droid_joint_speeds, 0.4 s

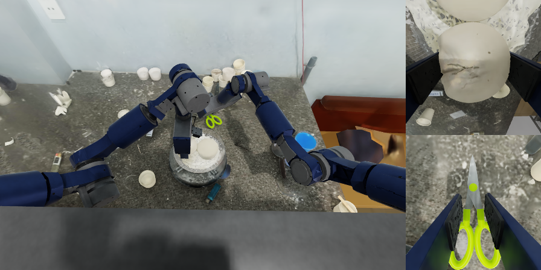R joints -50 108 80 -48 -1 64 -12, 658 -25 65, 39 24 -89, 51 -86 0, 27. L joints -123 -115 144 -78 -14 117 27, 450 58 130, 0 3 -100, -100 0 0, 71. Torso joints 499. Base. Head 0 57. Camera 120 2 713, 54 -1 -84, 1 -100 2

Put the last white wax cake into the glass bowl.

[0.00, 0.00, 0.00, 0.00, -0.01, -0.01, 0.02, 0.81, 0.00, 0.00, 0.00, 0.00, 0.00, 0.00, 0.02, 0.00, 0.000, 0.000, 0.000, 0.000, 0.00, 0.00]
